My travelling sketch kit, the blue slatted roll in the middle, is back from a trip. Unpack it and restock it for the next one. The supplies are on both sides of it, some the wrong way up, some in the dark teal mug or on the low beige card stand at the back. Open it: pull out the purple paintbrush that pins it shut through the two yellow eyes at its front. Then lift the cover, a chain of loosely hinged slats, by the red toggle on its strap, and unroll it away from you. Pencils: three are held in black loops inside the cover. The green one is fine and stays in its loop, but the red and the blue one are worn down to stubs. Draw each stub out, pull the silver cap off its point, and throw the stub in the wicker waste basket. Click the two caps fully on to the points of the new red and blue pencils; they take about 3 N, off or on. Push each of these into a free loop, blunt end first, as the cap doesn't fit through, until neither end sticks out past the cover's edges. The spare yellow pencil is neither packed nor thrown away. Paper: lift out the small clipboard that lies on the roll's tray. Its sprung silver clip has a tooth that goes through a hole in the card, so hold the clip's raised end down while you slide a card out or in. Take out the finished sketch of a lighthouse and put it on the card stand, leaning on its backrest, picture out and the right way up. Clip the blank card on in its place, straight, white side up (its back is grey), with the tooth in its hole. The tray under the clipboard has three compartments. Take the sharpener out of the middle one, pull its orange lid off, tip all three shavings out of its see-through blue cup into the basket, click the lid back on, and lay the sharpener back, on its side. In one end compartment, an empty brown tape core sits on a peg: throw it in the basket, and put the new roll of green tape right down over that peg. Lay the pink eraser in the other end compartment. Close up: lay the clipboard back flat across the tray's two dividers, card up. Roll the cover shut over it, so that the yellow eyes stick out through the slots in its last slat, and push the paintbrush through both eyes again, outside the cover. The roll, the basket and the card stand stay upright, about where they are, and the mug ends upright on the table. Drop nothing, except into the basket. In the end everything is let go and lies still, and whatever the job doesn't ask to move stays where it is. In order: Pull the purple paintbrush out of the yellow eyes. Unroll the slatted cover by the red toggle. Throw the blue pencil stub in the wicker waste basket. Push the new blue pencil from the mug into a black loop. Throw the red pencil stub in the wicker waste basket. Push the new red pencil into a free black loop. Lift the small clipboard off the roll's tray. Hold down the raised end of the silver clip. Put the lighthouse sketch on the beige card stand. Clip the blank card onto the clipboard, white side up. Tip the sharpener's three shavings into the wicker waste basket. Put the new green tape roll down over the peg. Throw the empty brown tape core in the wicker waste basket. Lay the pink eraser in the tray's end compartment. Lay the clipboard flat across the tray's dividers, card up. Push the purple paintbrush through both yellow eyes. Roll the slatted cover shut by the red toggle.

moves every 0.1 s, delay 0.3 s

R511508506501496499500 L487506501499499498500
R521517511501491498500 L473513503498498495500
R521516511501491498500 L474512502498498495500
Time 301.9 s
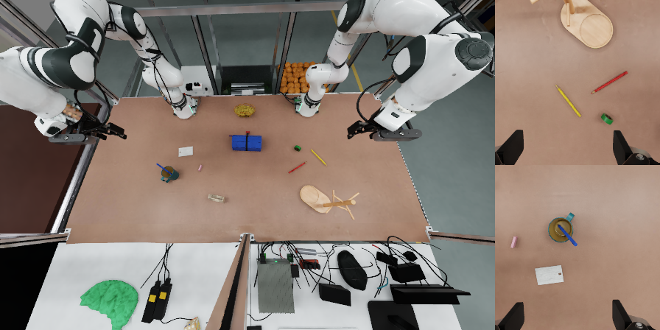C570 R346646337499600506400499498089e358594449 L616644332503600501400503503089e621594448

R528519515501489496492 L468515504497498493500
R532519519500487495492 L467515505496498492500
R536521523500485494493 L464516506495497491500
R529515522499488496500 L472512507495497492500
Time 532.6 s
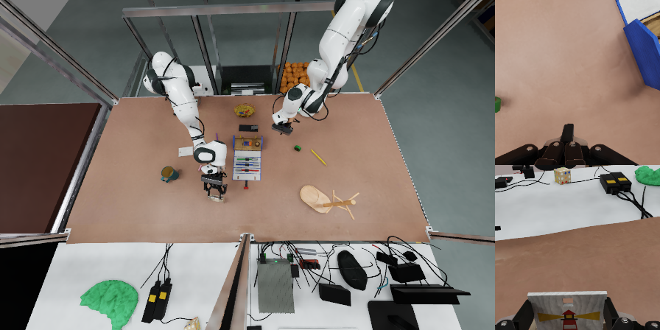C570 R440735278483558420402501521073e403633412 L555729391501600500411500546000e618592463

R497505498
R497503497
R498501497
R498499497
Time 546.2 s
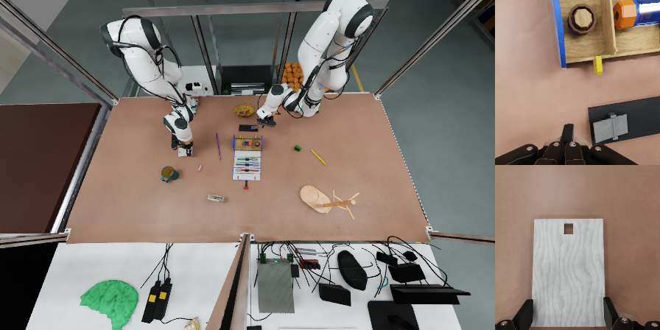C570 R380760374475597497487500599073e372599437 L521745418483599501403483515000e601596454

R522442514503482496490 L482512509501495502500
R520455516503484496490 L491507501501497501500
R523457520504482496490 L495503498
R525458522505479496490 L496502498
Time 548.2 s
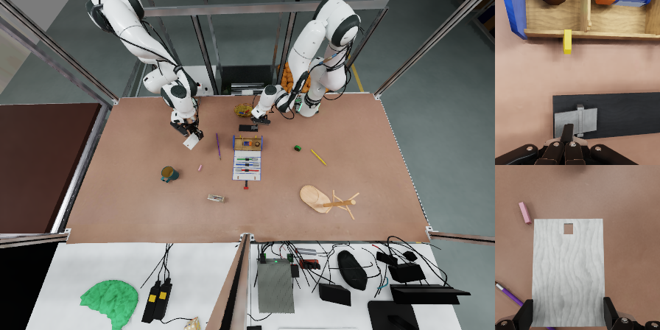C570 R410714380488599492418495558073e352592469 L511750424480598501402480504000e593599450

R531473526504472495490
R529476527503471495490
R527479527503471495490
R527481528503471495490
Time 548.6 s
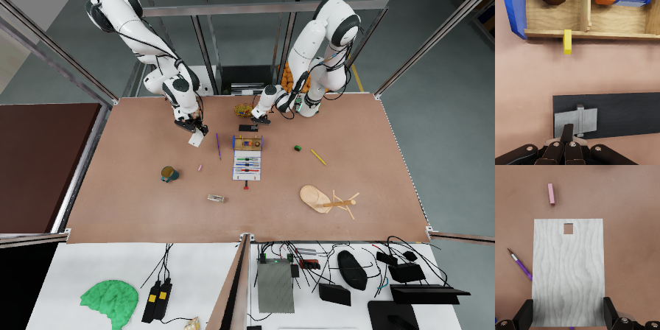C570 R418709383492599492408496538073e350593470 L511750424480598501402480504000e593599450

R528483528503470495490
R529485528503470495490
R530487528503470495490
R530489527502471494490
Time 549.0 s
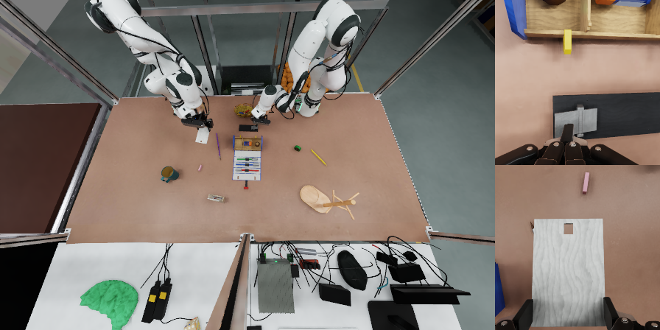C570 R425706388496600491401497511073e349593470 L511750424480598501402480504000e593599450

R530491527502471494490
R529494526502471494490
R527497527503470494490
R526502526503470494490
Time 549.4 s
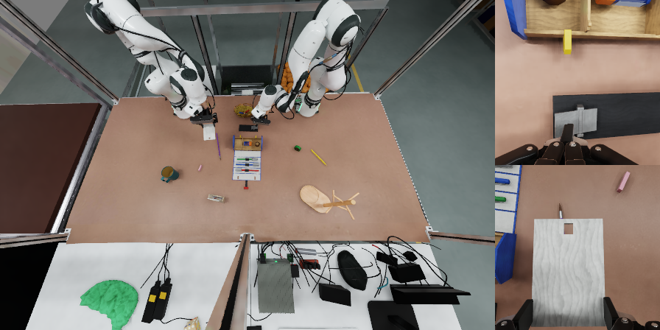C570 R433706393500600492401499483073e349593469 L511750424480598501402480504000e593599450

R525506526503471494490
R526515528502471495490
R529522531501471495490
R529530532501471496490
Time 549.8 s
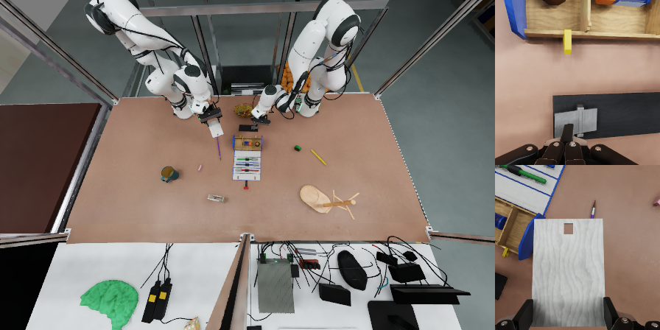C570 R440706398505600493410502456073e349593468 L511750424480598501402480504000e593599450

R528536532500471496490
R520528525501479497490
R517529523501480497490
R517530523501478497490
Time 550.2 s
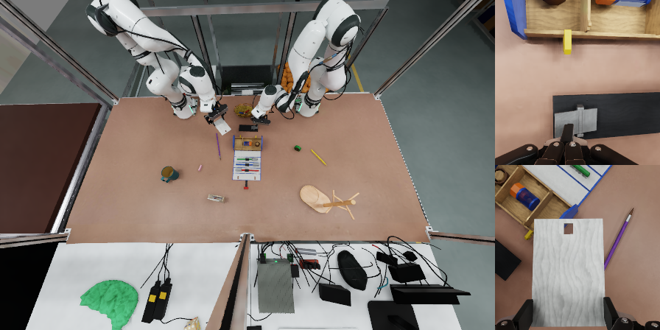C570 R447712404510599493423503436073e351592466 L511750424480598501402480504000e593599450

R514524520501481497490
R515529522500480497490
R516532524500479497490
R514526521500482497490
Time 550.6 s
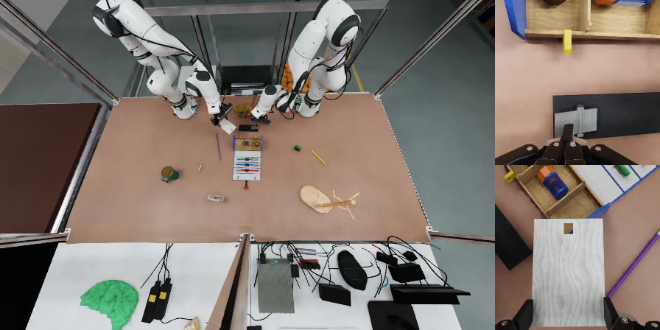C570 R453723410513599494440503420073e359592463 L511750424480598501402480504000e593599450

R515530522500480497490
R516532522500478497490
R513526519500482497490
R514530520499481498490
